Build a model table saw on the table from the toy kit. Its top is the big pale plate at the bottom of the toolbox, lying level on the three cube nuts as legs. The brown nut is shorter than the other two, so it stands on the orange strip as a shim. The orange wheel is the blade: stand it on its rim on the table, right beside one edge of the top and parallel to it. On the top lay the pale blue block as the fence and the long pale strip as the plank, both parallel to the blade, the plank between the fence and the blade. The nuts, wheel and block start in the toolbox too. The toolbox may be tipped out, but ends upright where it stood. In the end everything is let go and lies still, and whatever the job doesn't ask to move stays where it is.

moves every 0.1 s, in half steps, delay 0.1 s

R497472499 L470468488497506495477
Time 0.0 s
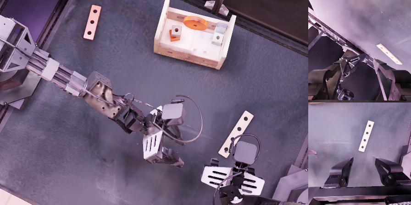C579 R549784263506587549597506477058 L520771267576551459509553584057

R494442501501500502500 L438436476492510488477
R492420502 L421404464489514481487
R491416500 L417392455487516477500
R493416499 L418394456485516478500
R493418499503500503500 L419392458483518477500
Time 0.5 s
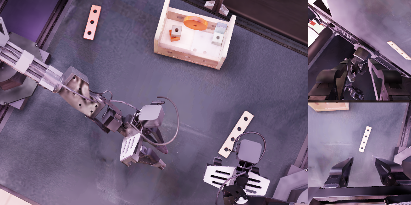C579 R550772263507587549597506477058 L507758262576543451521555581034

R494416501 L421394462483518477500
R493416499 L420396460483518477500
R495416498 L420400460483518477500
R494416496 L417400459483518477500
R494416496 L415400460483518477500
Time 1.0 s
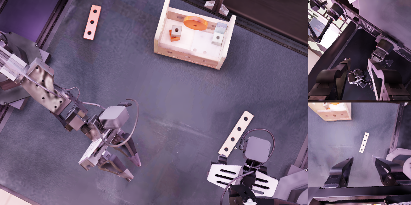C579 R550756264507586550597506476058 L489737254574523437540559570034

R494416496502498504500 L414402463481520478500
R494416496 L414402463480520481500
R495416498 L413406465480520481500
R495418498503498501500 L411408466480522481500
R497422499 L410410467478522481500
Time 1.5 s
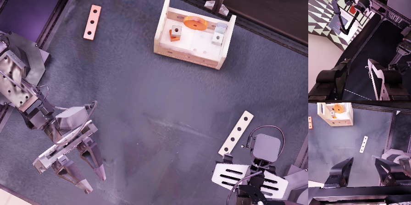C579 R550739264507586551597506476058 L470715247567502425559560554034

R497448497 L442444479486514489500
R495472498 L473476488493506494500
R495484498 L494498496
R495488498
R495490498
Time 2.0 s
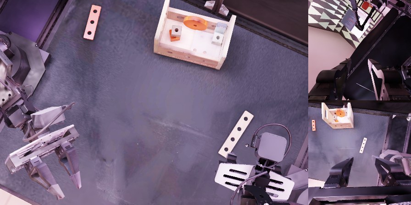C579 R551732264508586551597506476058 L461706244561492421566560545034

R495492498 L498498496
R497496499
hold
hold
hold
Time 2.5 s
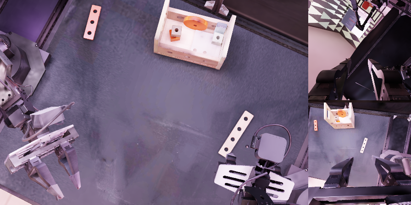C579 R550731263506585552597507477058 L461706244561492421566560545034

hold
L511508504503498503500
L530524517508492507500
L562546539513480514500
L597570572519468522500
L620594605523456531500
L629616641527446538500
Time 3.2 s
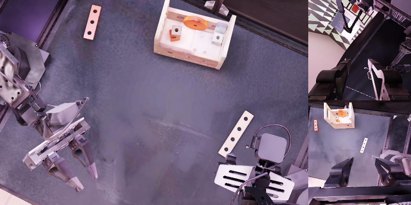C579 R550731263506585552597507477058 L471716251570505428555561557034

L623632674527440545500
L610648707527434554500
L583658735525430559500
L546662752521426565500
L507658761514422568500
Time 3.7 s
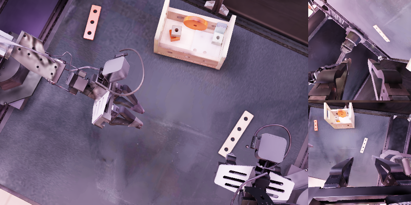C579 R550731263506585552597507477057 L495746292584546471498556583034

L466650759511422570500
L428638743506424570500
L394624719499426569500
L372608690493428565500
L359590658490432560500
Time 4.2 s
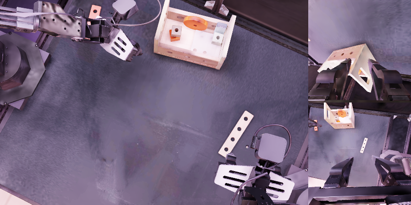C579 R550731263506585552597507477057 L485776344552584516430532564034

L356574622487438552500
L366558591486446546500
L382544564486454537500
L408530540487464528500
L435518521491476519500
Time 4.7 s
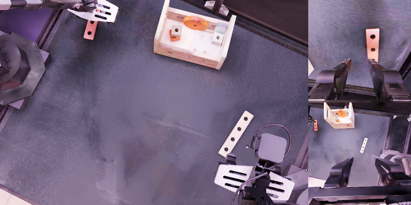C579 R550731263506585552597507477057 L459790368513597521404506529034

L464510508496486511500
L481506502498492505500
L485504500499496503500
L487502501
L487502501
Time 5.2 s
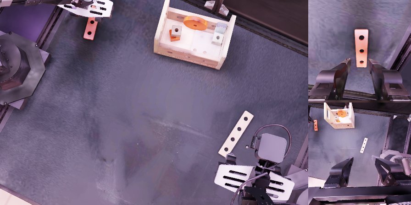C579 R550731263506585552597507477057 L454792370506598519403502522034

L488500503
L490500502
L494500501
hold
hold
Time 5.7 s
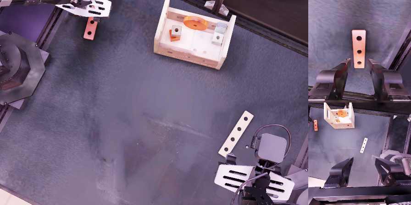C579 R550731263506585552597507477057 L453793370505598519402501521034

hold
hold
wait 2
L500506500498500501520
L500512500500500500520
L498516501500500500512
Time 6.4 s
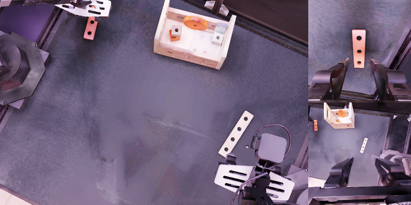C579 R550731263506585552597507477057 L453792370505598519402501521048

L497522499
L497522499
L497522499
L497522499
L496522500
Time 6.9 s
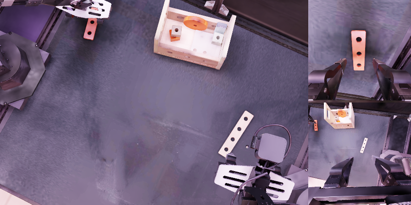C579 R550731263506585552597507477057 L453796370506598519402501521054

L496524500
L498518501
L499514498
L499514498
L499516498
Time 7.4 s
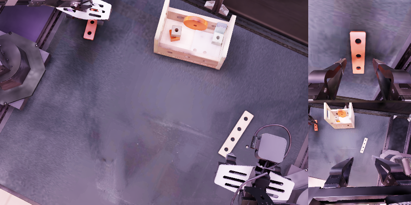C579 R550731263506585552597507477057 L453799371506598519402501521054

L499516498
L497516497
L497514499
L499514498
L497516499
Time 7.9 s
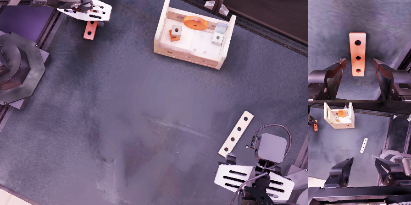C579 R550731263506585552597507477057 L453801371506598519402501521054

L497516499
L498516496
L498516496
L498516496
L500500500500500500500
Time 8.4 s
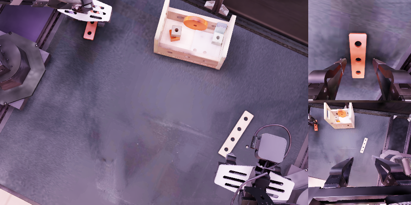C579 R550731263506585552597507477057 L453802371506598520402502520055

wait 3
L500502500
L500504500
L500504500500500500463
L500504500500500500463
L499504498500500500476
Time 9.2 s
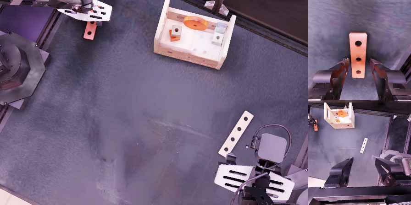C579 R550731263506585552597507477057 L453802371506598520402502520035

L497504499500500500490
L497504499500500500490
L500502500500500500490
L497468497497500503490
L496432495
L510408464498514501490
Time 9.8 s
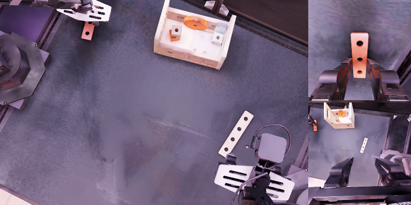C579 R550731263506585552597507477057 L452800370504598519402500520028

L526402433501528497490
L536404406501540497490
L537406399501542497490
L538406401500542496490
L536404402500540496490
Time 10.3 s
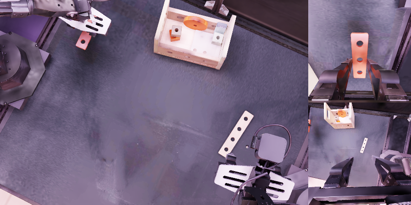C579 R550731263506585552597507477057 L455781354507598517409499541028

L527434435500526496490
L517466470501514497490
L511486495
L510490498
L509490500
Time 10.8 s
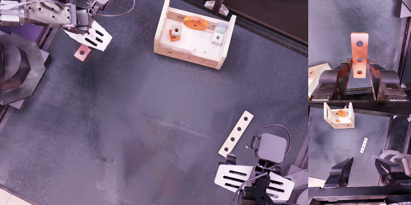C579 R550731263506585552597507477057 L457772344509598515415500553028

L511490499
L508492498
L504496498
hold
hold
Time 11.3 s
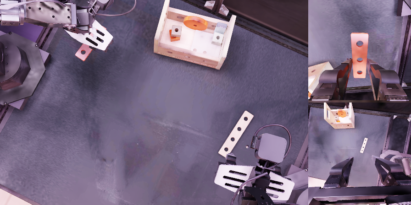C579 R550731263506585552597507477057 L458771344511598516416500554028

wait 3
L508500494
L529504473500506500490
L557510443498512501490
L580518406498518501490
L593526368498522501490
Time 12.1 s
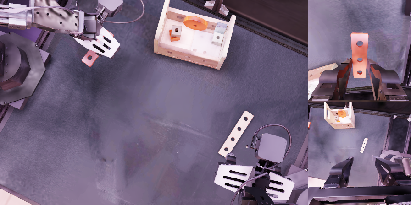C579 R550731263506585552597507477057 L465771338512598515418501558028

L592540334501526502490
L580552302501528502490
L558562283500530500490
L529568277500530500490
L502570287500528500490
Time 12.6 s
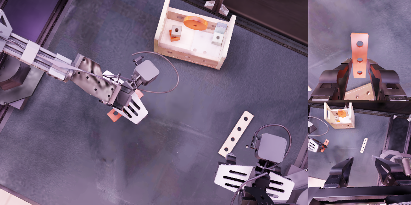C579 R550731263506585552597507477057 L483781297514598512432501573028

L482566314502522499490
L475556355502516499490
L479536408499510498490
L490516460
L501502493
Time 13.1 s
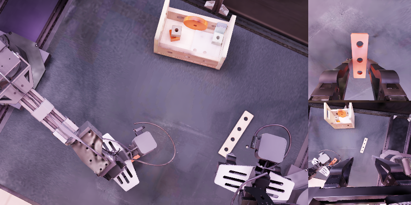C579 R550731263506585552597507477057 L479793262516598510445501583028

L503498503
L504498505
L504498505
L504498505
L502498504
L503498503
L502498504
L502498504
hold
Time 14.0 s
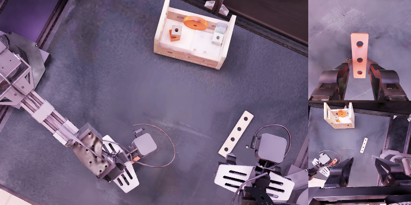C579 R550731263506585552597507477057 L479794262516598509444501583028

hold
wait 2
L498506501
L498512501
L498516501
L497522503
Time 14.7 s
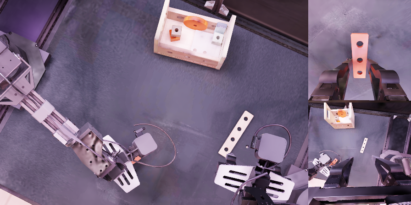C579 R550731263506585552597507477057 L480794261517598509444502583028

L495526504
L494528505
L494528505
L494530505
L494530505
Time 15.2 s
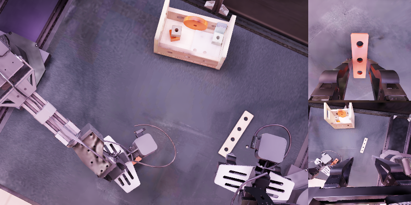C579 R550731263506585552597507477057 L480797261517598508444503583028

L494524505
L494522505
L494522505
L494522505
L494522505
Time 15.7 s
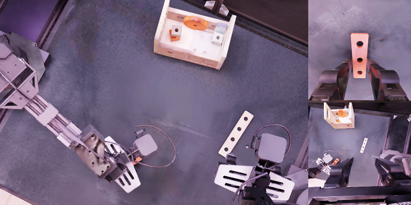C579 R550731263506585552597507477057 L480799261517598508444503583028

L494522505
L494522505
L494522505
L494522505
L494518507
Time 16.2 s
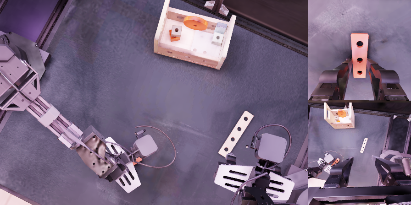C579 R550731263506585552597507477057 L480802261517598508444503583028

L494514507
L494512505
L494512505
L494512505
L494510505
L500500500500500500490
L500500500
L500500500
L498498501
L497496499
L497494499
L497492499
L499492498
L499492498500500500514
L499492498500500500513
L500492496499500498509
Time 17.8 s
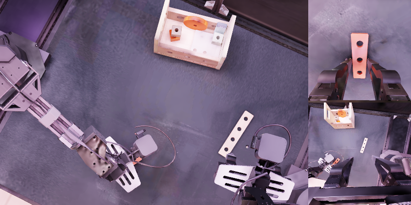C579 R550731263506585552597507477057 L480802261517598509444502583035

L500492496
L500492496
L501492497
L497462499500500500500
L496432502501500502500
L466410503490508493500
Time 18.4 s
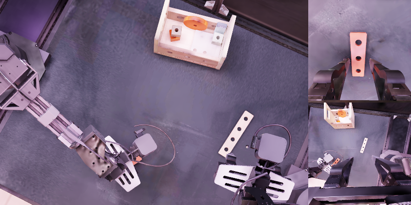C579 R550731263506585552597507477057 L479800262516598510443501582040

L441402501479516483500
L426404493471520476500
L423412487469522477500
L432414481469522475494
L436418477469522475494
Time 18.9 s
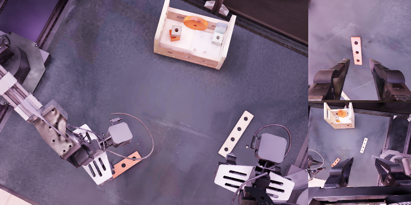C579 R550731263506585552597507477057 L467778262530595491453523585039

L443418472467522476500
L445420468468522478500
L446420465468522479500
L445420462468522479500
L442420461468524479500
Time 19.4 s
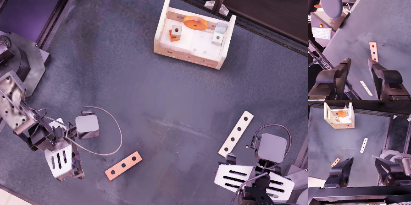C579 R550731263506585552597507477057 L455757257543582462473552581035

L442420461468524479500
L439420460469526481500
L435418460469526481500
L456450472482518489500
L479484483494510496500
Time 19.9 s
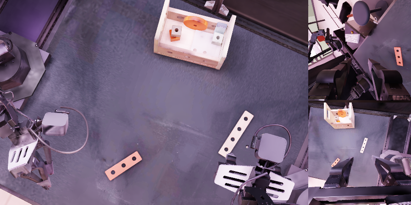C579 R550731263506585552597507477057 L442737250546562436495574567035

L498506490
L500512491
L503512492
L503512492
L502510495
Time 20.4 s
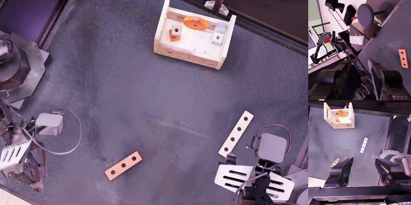C579 R550731263506585552597507477057 L440736248544560433498575566035

L502504495
L501502497
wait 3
R498500501
R495500503499498498500
R491502504497494495500
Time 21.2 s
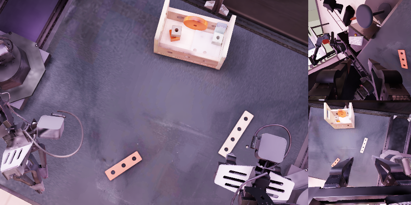C579 R550731263506585552597506477057 L440737248544561434498574567035

R485502507494492492500
R478504510493490490500
R474506514490486489500
R468508517489484490500
R464508521486482489500
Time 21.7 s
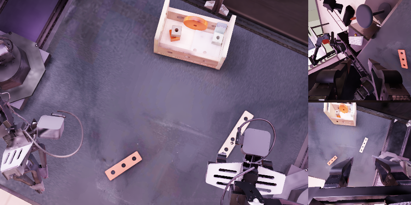C579 R546733265509587548599497487057 L440737248544561434498574567035

R459512526485480487500
R456514529483476488500
R453516533482474489500
R451518538482472491500
R451520542481472491500
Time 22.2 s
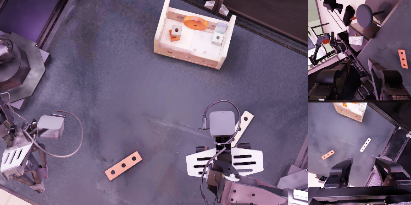C579 R537737270511591539599485508057 L440737248544561434498574567035

R449522548481470491500
R451524556480468494500
R452526562480468496500
R452530568481468498500
R454532572480466500500
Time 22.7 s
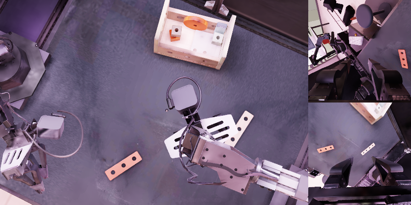C579 R527744281510595528591479537057 L440737248544561434498574567035

R457534578481466502500
R461534582483466506500
R464534583484466508500
R470536587486466509500
R474534587487468510500
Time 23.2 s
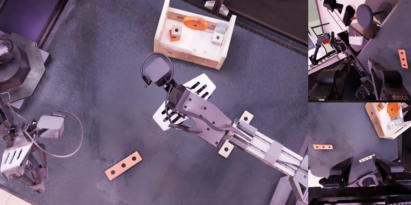C579 R519754298506598516575485565057 L440737248544561434498574567035

R480536589490468511500
R485534591491470513500
R489532589493470514500
R494532587494472516500
R497528583497474517500
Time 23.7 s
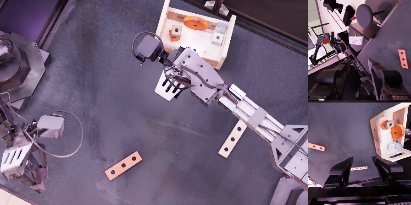C579 R516766317499600508555494584057 L440737248544561434498574567035

R500526580499476516500
R503522573500478515500
R505518568500480515500
R504514562500482515500
R504508556502486514500
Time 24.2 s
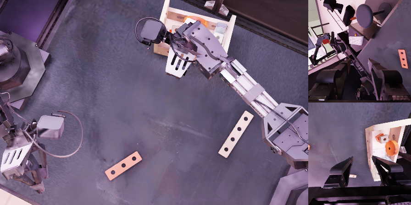C579 R518776333491600504537500593057 L440737248544561434498574567035

R505502548504488514500
R503498540503490512500
R502492532503494512500
R497484521504496509500
R495480513504498509500
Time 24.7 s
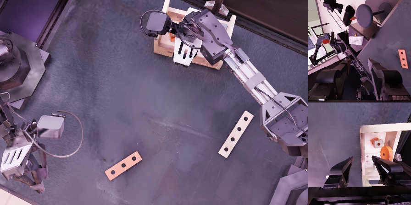C579 R520781341487599503528501596057 L440737248544561434498574567035

R495478509503500507500
R494476507503502507500
R494476505503502505500
R494476505503502505500
R495478504503500505500
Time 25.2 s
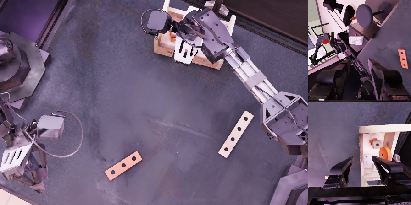C579 R520781342485599503528501596057 L440737248544561434498574567035

R499482503
R500484504
R502484504
R498488501
R498494501
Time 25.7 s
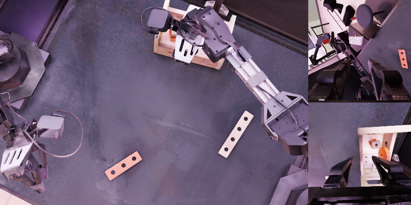C579 R520779342484599504528501596057 L440737248544561434498574567035

hold
hold
hold
R500510500500500500472
R501522497500500500472
R502534495499500498484
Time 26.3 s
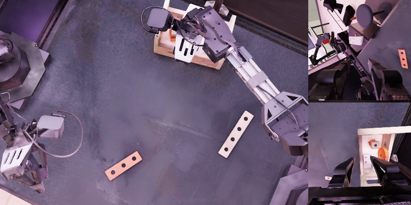C579 R519779343483598505528500596039 L440737248544561434498574567035

R504542489
R506546489
R506550489494498496500
R506550489494498496500
R507556486494500496500
